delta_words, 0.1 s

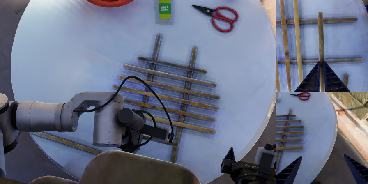R 316 1012 42, 15 71 69, 98 0 -21, 103. L 10 1081 95, 32 94 -7, -22 0 -98, 11. Camera 1143, 0 98 21, 100 0 0

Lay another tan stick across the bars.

R right 0 open 1 L right 23 down 4 near 8 tipaway 0 close 11
